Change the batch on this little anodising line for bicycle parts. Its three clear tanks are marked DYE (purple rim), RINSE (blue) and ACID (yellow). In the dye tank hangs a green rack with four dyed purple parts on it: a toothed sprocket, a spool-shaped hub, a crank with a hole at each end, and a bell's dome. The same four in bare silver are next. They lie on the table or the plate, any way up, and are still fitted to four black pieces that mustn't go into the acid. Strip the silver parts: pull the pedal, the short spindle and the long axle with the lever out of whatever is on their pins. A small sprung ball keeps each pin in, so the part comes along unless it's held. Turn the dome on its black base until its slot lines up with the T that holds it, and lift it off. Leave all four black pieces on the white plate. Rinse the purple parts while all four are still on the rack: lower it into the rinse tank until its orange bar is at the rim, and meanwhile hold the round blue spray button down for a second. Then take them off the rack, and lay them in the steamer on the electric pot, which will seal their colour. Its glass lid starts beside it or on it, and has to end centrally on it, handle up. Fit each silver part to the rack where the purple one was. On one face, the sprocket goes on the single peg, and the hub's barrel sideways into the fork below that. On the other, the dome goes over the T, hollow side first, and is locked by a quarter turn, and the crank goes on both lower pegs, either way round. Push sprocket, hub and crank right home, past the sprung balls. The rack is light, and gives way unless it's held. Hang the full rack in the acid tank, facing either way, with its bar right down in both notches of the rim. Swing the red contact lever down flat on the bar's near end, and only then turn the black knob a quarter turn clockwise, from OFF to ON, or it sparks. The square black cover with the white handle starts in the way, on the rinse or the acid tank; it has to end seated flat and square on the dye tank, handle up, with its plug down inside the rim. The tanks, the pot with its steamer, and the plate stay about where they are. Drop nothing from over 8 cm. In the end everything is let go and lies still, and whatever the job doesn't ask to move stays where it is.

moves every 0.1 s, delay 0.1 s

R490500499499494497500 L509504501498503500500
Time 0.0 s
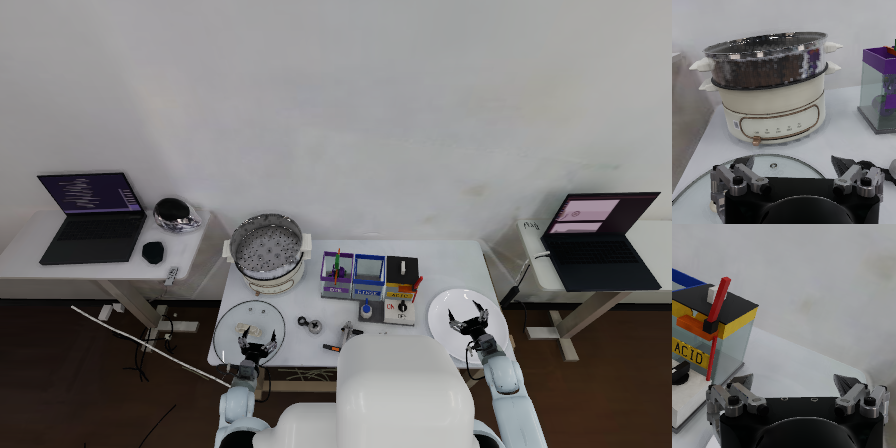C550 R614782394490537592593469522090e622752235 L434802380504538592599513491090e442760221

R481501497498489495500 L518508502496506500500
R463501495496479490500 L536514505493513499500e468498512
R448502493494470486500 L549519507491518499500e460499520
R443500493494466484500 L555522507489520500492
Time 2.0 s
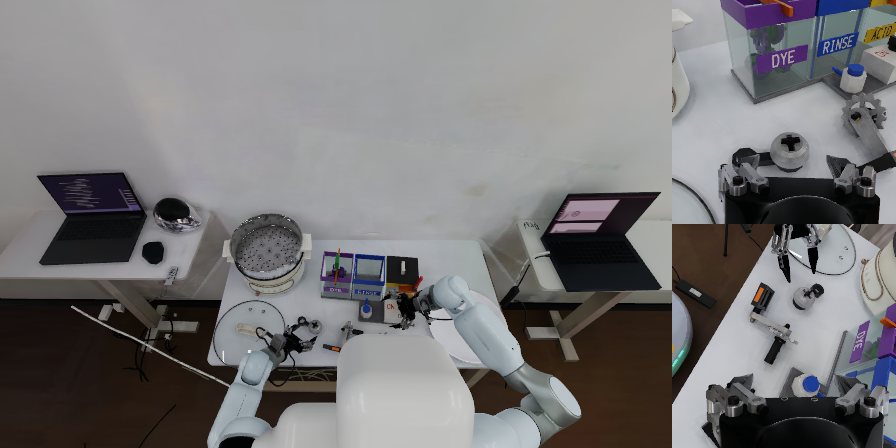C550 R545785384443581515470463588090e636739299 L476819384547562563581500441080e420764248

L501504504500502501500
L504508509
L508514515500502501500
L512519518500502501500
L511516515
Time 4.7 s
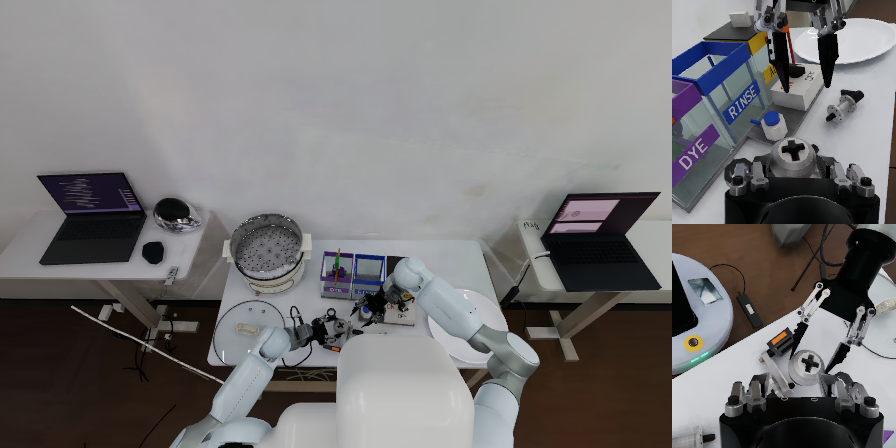C550 R520790379445582482428464559055e620734325 L507805382567560543538521410056e410761271

Re506485505 L524495454508532513490
Re508480507 L514499462505524510490
R503501501 L508499476504516507490
L503499488502508504490
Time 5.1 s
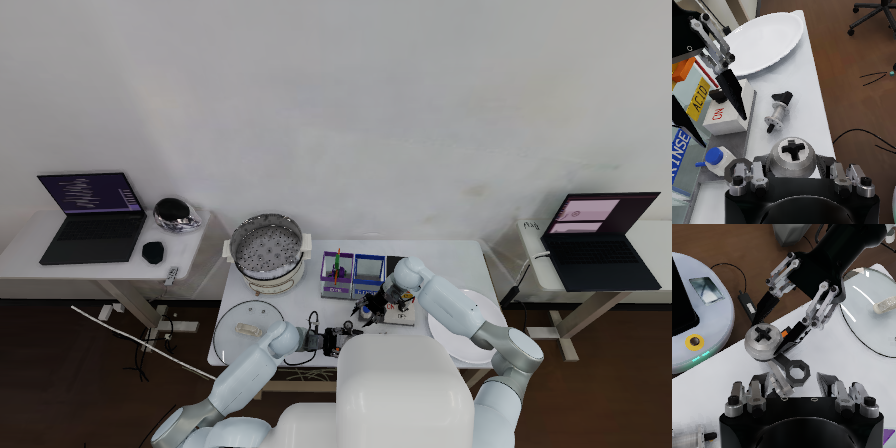C550 R520790379446582482427465559055e621730326 L517804364569570519492534406056e403754282

L502498496501503501490
L501498500
hold
hold
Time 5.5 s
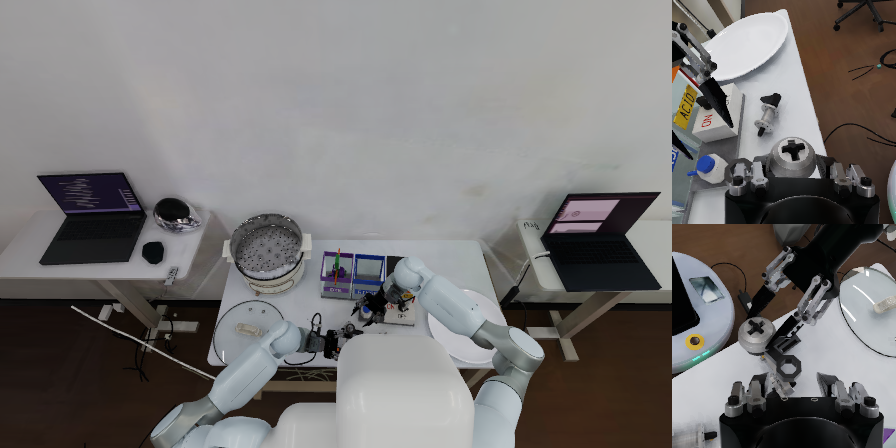C550 R520790379446582482427465559055e622729326 L517804361568571517487535407056e403753283

hold
hold
hold
hold
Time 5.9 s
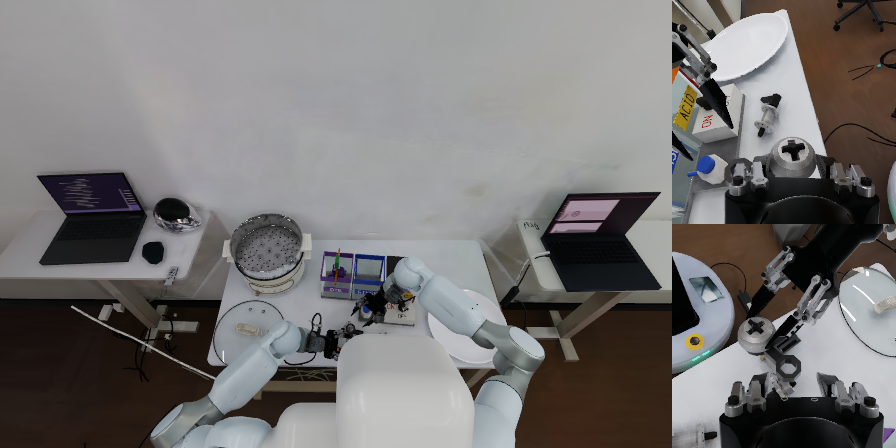C550 R520790379446582482428465559055e622729326 L517804361569571517487535407056e403753283

hold
R498506499
R497512498499500499500
R492523495498499498500
R485528493e490500509
R485524492e492497508
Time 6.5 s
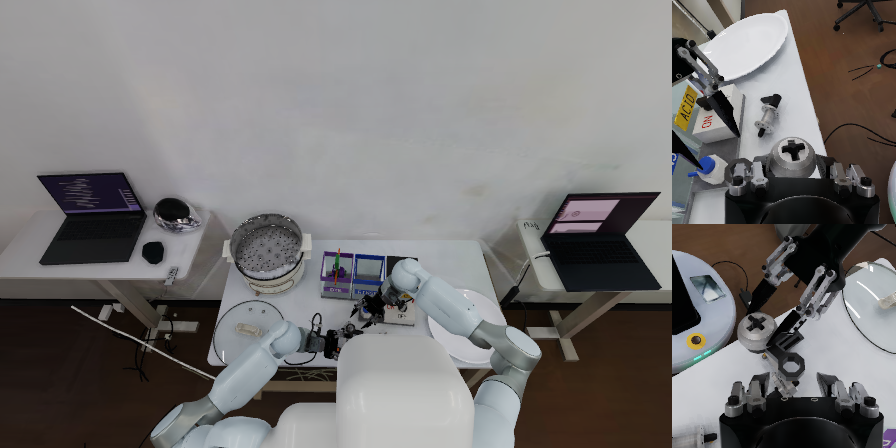C550 R518796379447583482427466560055e620730327 L518804361569571517487535407056e403753283

R492516494
R495506499500500499460
R497502499500500500460
R499501499500499500460
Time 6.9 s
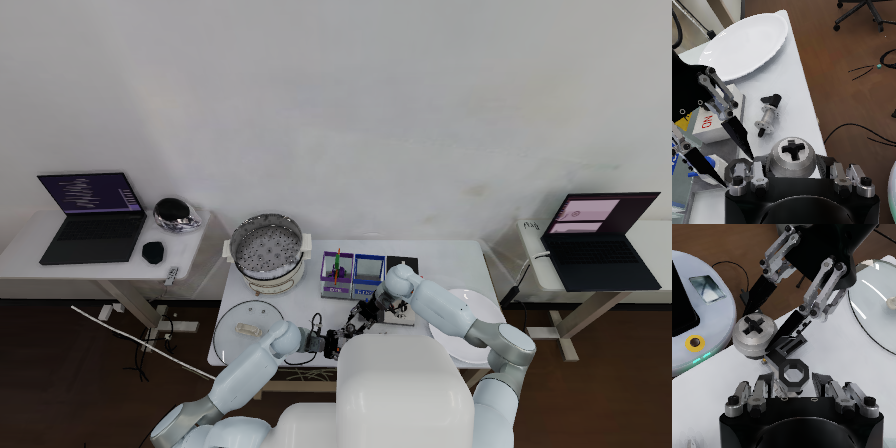C550 R515801377447583481427467560039e619729329 L518804361569571517487535407056e403753283

R500501499500499500468e500495503
R500501499500500500468e500495503
R500501500500500500468
hold
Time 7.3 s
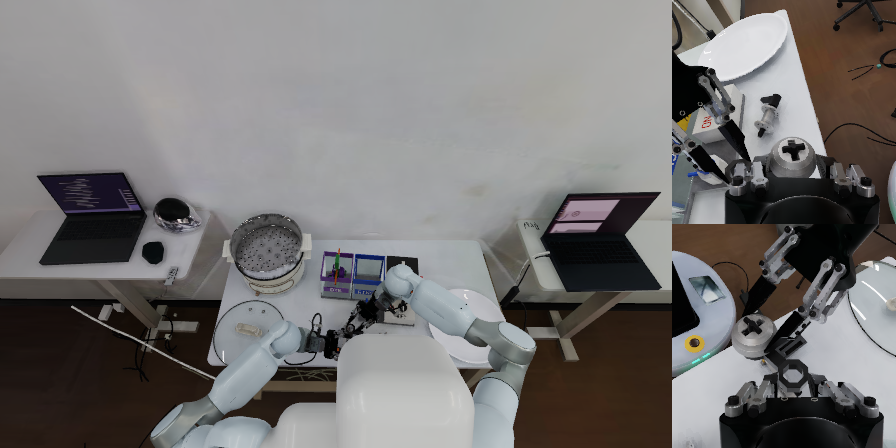C550 R515801377447583481427467560034e619729329 L518804361568571517486535407056e403753283

hold
R504501499499507502490 L500500500501495498490
R508502499498514505490 L500500500502490496490
R517504495495527511490 L500499498502482493490
R523505493493538515490 L500498498503475490490
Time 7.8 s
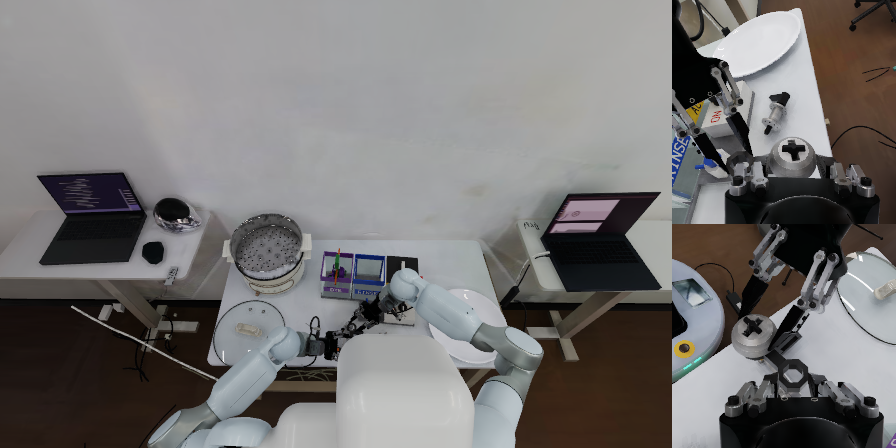C550 R517801378440580489439464571034e624729323 L517804363569568526498538407056e403754277

R527508484492542517490 L503499494503473488490
R526510479492541517490 L504500492503473488490
R520509479494531512490 L504501491501480491490
R514508481495520508490e516501460 L504502490500487494490
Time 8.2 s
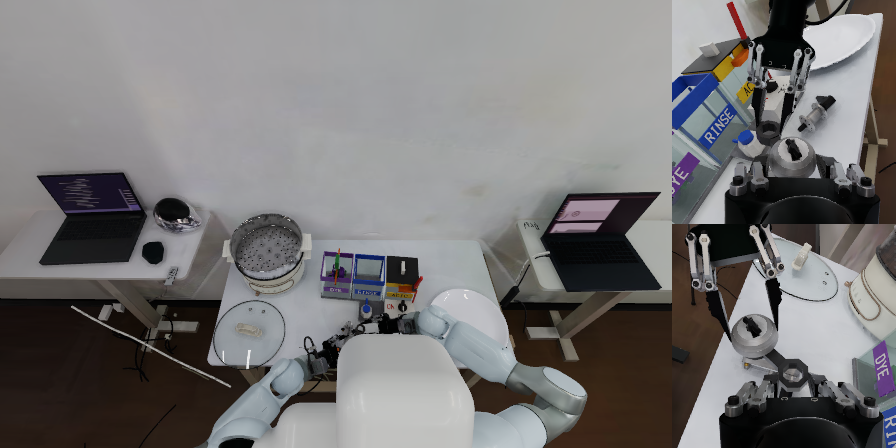C550 R524802378427565520491462592034e639731300 L516803365563556553535541416056e407757257

R506502491498510504490e506502479 L501499497501493497490
R502502494498503501490 L500501497e507502490
R499501499 L499498499
R498503500 L499496499
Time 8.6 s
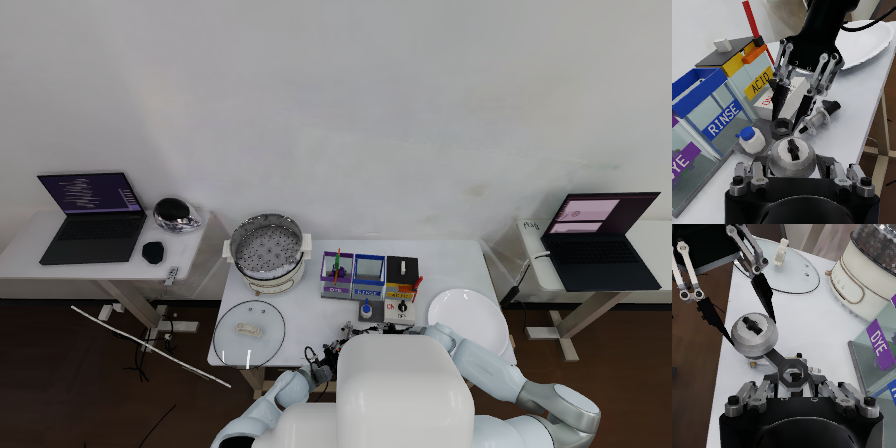C550 R528805373427561531510466593034e643731290 L518803362560553560546539420056e412759248

R498507502 L500491498
R497511504 L501489496
R497511502 L500491497
R496507501 L500495496
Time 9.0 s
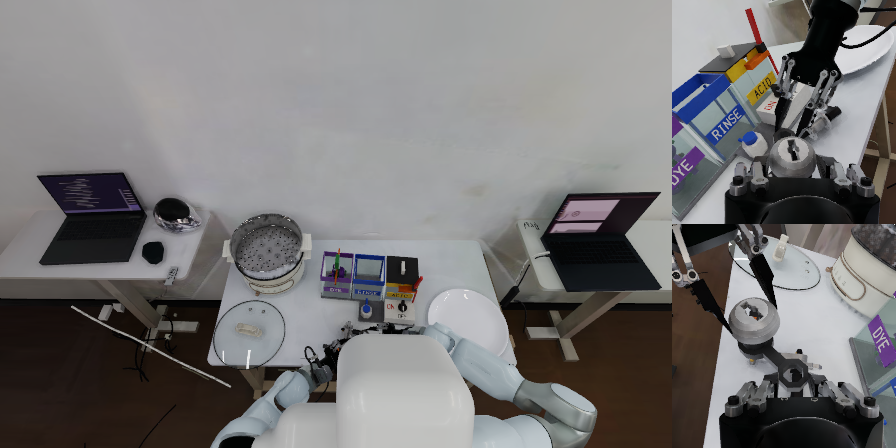C550 R528807374427562530510466593034e642733291 L518799362560552561547539421056e412759247

R497503501 L499499497e504501495
R498500501 L499501498e504501496
R498499500 L499502499
R498499500
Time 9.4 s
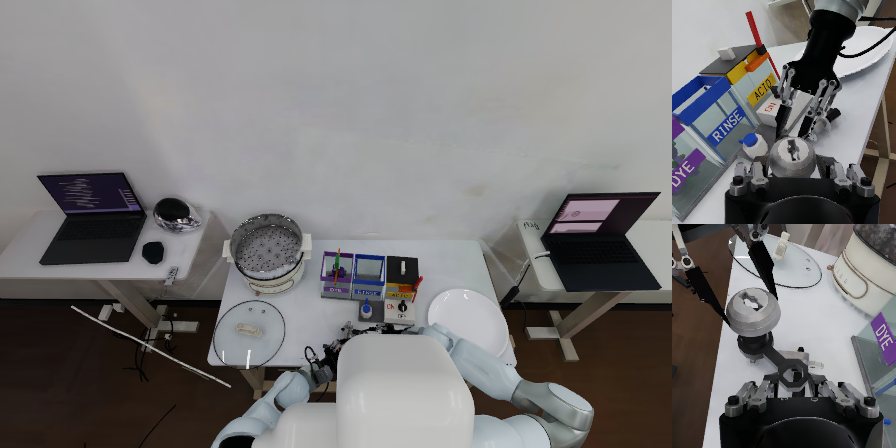C550 R527809375427562530510466594034e641734291 L518798361559553561547539421056e412759246

R498499500
R498499500
R499498500
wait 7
R507504503499501500490 L497494499499500500490
R514507505498502500490 L494488499498500499490
R538510509495506500490 L471493511494499497490
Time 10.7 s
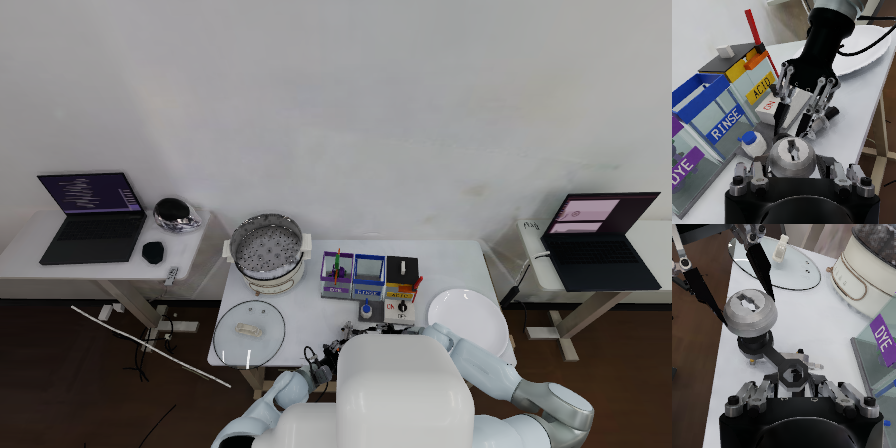C550 R528809375427561530511467594034e642733291 L517798360560554560547538420056e411758247

R557508511493509500490 L448503523490498496490
R572509513491511499490 L432514533489496497490
R573509513491510499490 L434518534490496497490
R573509513492510499490 L438529531490497497490
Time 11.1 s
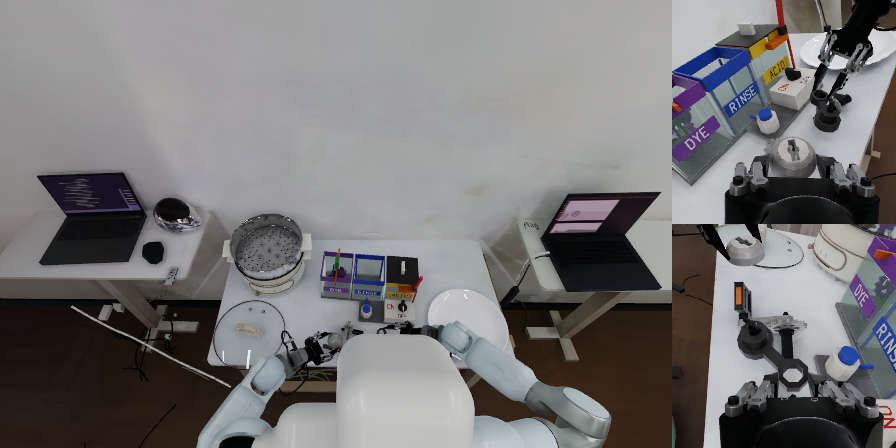C550 R545811378428562531520476595034e646728287 L502799366562557553549524416056e406755249

R572508513492511499490e508489486 L440536530490497497490
R572508513491511499490e505493489 L442543528490496497490e498503522
R571508513491511499490 L444545527490497497490
R570509515492510499490 L456545521492497498490
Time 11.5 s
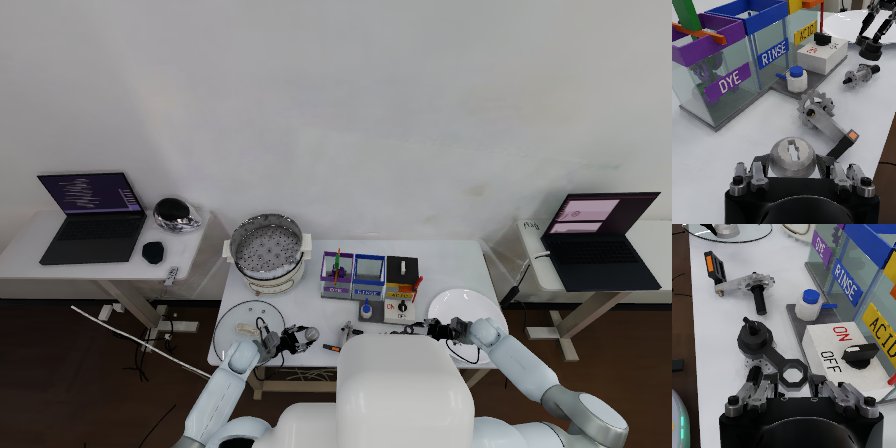C550 R575814382433567532534489593034e649723283 L477814378564562546552508415056e403754258

R569508516493509498490 L467544517494497499490
R568507520494509497490 L486533507496499499490
R566508522495508497490 L495522503
R564509524495507496490 L501509501500500500514
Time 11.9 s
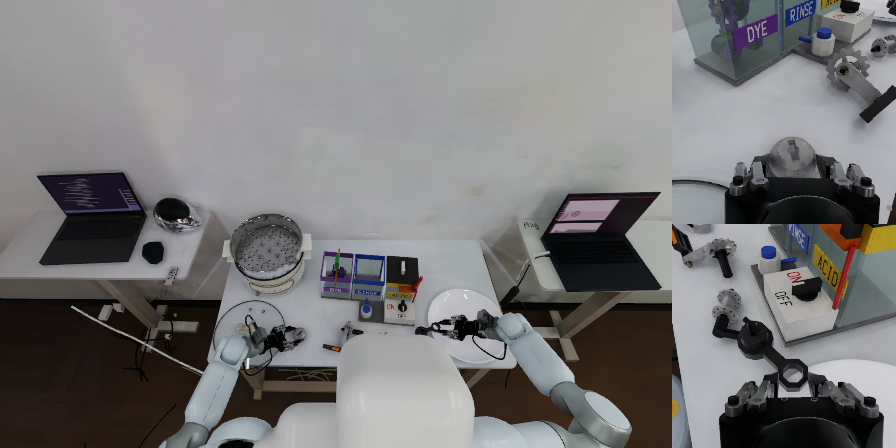C550 R602818387438572533545498589034e649722284 L466829384564564543555501416056e404756265

R563510525495506495490 L501503500500500500514
R546515521497505496490e485519522 L501499501500500500513
R530522516499504498490e484521520 L501500501
R509522508
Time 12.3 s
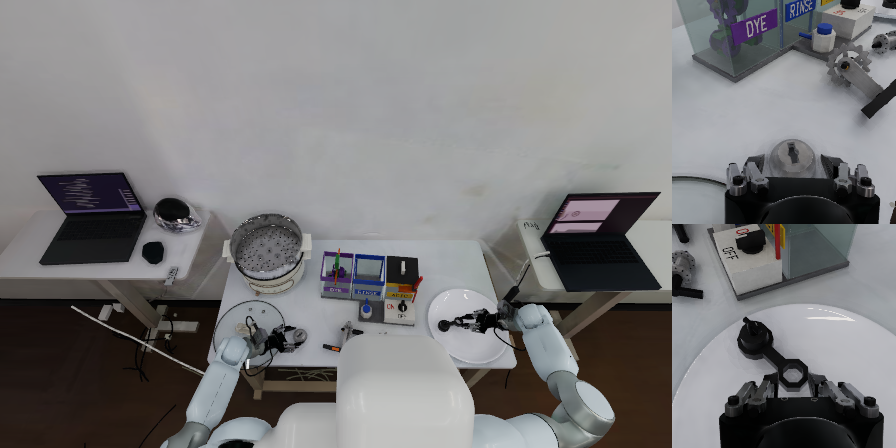C550 R624823395445577533551500586034e645726291 L467831383564564543555501416068e405757265

R502519503
R498510500499500500514
R499504499499500500514
R500503498499500500512
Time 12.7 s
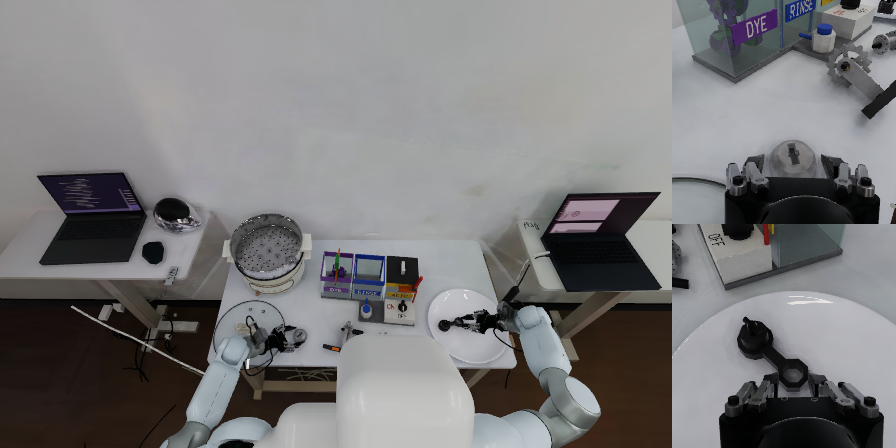C550 R626828396445577533552500585038e642730295 L467830384564564543555501416069e405757265

R500502499
R500502499
R500502499
hold
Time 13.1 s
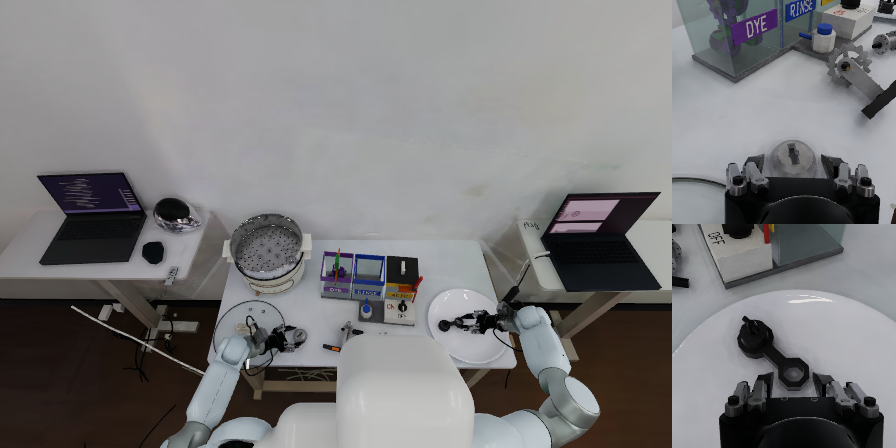C550 R626828396445577533552500585046e642731295 L467831384564564543555501416069e405757265

hold
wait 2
R504492498 L495493497
R508485495 L490486494
R507472491 L488469490501503498500
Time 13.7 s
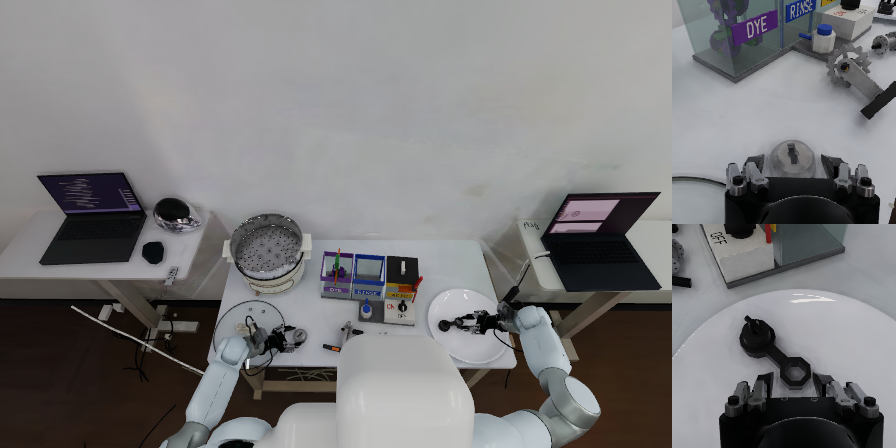C550 R626827395445577532552501586046e643730294 L466829383564564543555501416069e404756265

R504464487501499500500 L491457487502505496500
R478468485504497500512 L507447493505511491500
R455476483505496500512 L526442497506517486500
R436483478505494501517 L532440503507519484500
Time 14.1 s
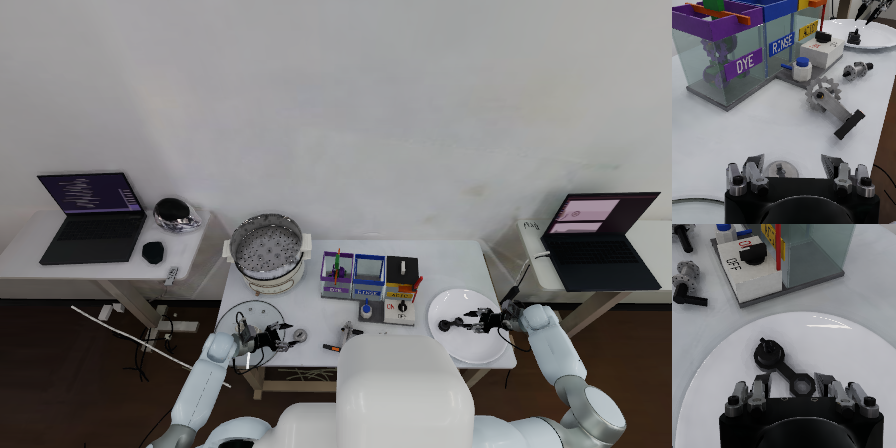C550 R621815392444576535550498586053e648722286 L467812378575556536544498410069e399751264

R436484478505494501511 L531441504507519485500
R436486478505494501512 L531443504507518485500
R435488480506494501507 L532442505507518484500
R434492479505494501505e500504489 L524457504505514488500
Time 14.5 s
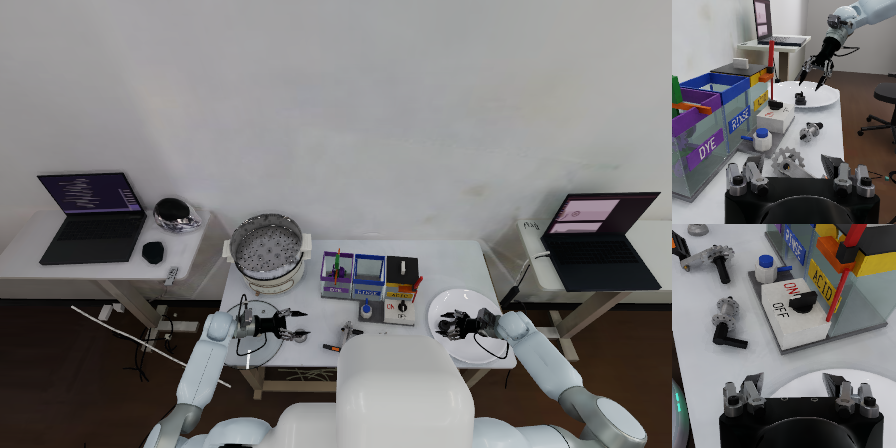C550 R598810386442573536545492589067e652717279 L479791378591537519521499402069e400752275

R433496478505494501500e498511492 L516470504503509492500e495490526
R430497480506494502500 L507486502501504497500e486484514
R428499479505494502500
R428500480505494502500
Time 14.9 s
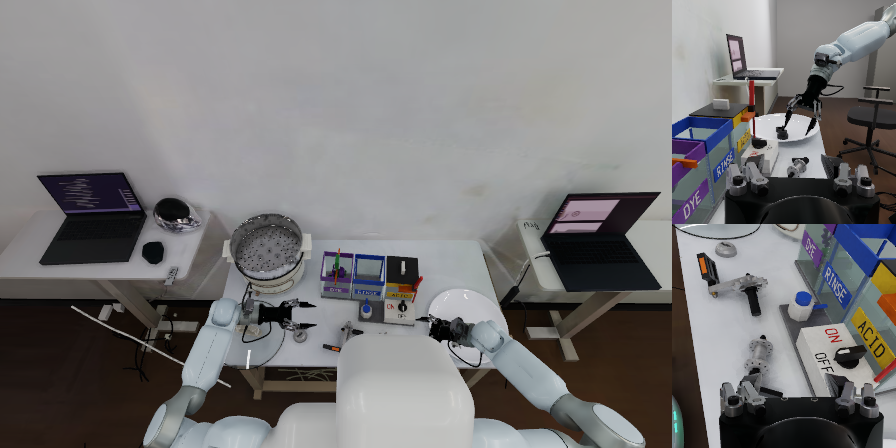C550 R570807379438569538537483591072e651721276 L486777379597524507507501400069e400750285

R428502479505494502500
R428505479505494502500 Le488487503
R428506479505494503500 Le486484504
R427509480505494503500e475544504 L499503498
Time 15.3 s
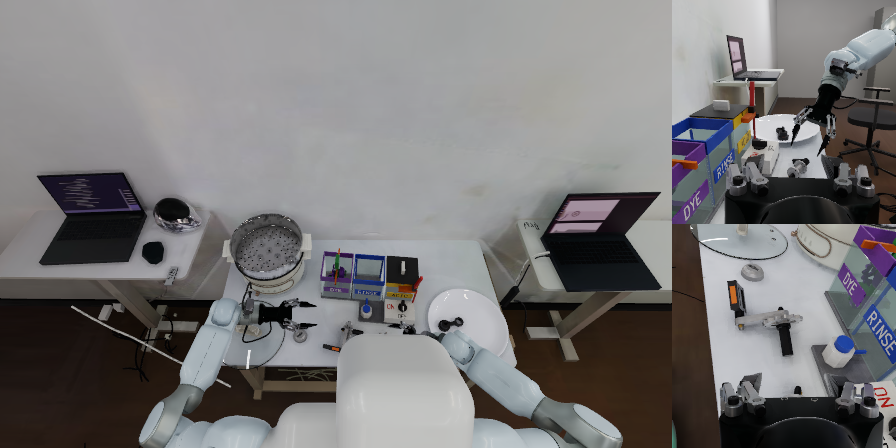C550 R544809373435565539531475592072e646731278 L486777379597524507507501400069e398748286

R428512480505494503500e470546504
R427513481505494503500
R429514480505494503500 Le489487503
R446511485503496503500 Le488485504
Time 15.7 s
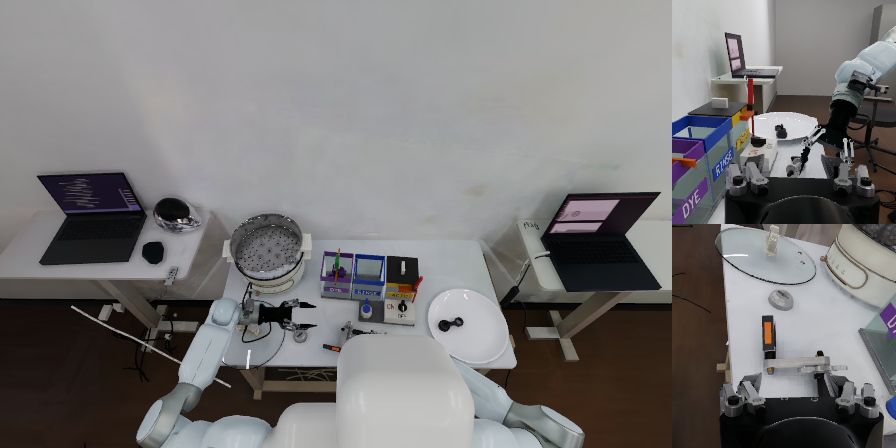C550 R517814367431561539523468592072e636746281 L486777379597524507507501400069e397747286

R462508490502498502500
R482504496
R492501497
hold
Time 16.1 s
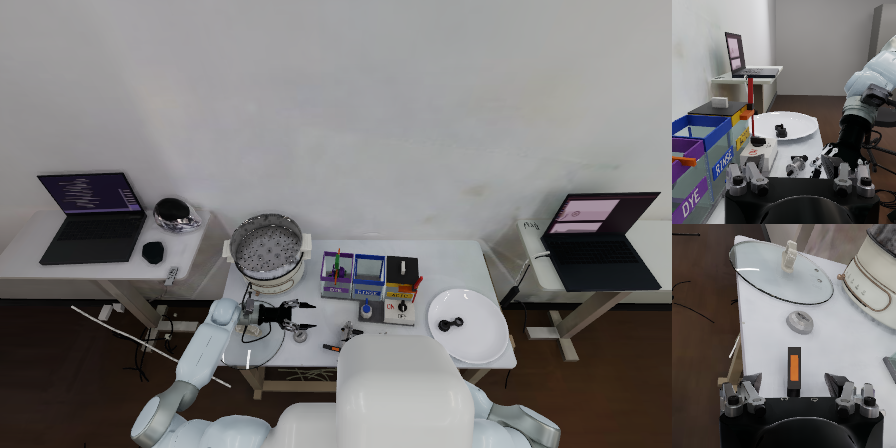C550 R504817364428558539521466591072e629753283 L486778379597525507506501400069e395744287

hold
hold
hold
hold
